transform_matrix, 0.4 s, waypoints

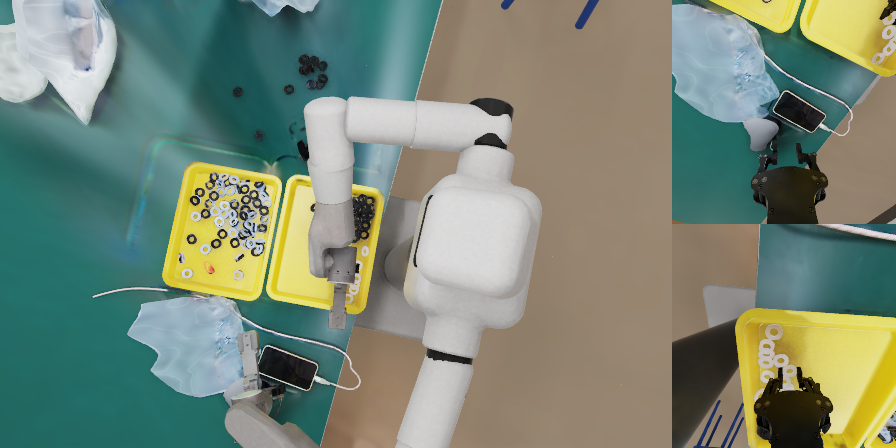R 220 63 13, 0 0 -100, 100 9 0, 25. L 341 380 133, 1 0 -100, -92 -39 -1, 34. Camera 228 110 1465, 2 -11 -99, -98 -18 0
right matrix: -0.095 0.996 -0.004 0.220 0.995 0.095 0.005 0.063 0.005 -0.004 -1.000 0.013; gripper: 0.025
left matrix: 0.388 -0.922 0.005 0.341 -0.922 -0.388 0.003 0.380 -0.001 -0.006 -1.000 0.133; gripper: 0.034

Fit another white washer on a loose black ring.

right matrix: -0.085 0.996 -0.004 0.225 0.996 0.085 0.004 0.057 0.004 -0.003 -1.000 0.051; gripper: 0.000
left matrix: 0.388 -0.922 0.004 0.341 -0.922 -0.388 0.002 0.380 0.000 -0.004 -1.000 0.133; gripper: 0.035
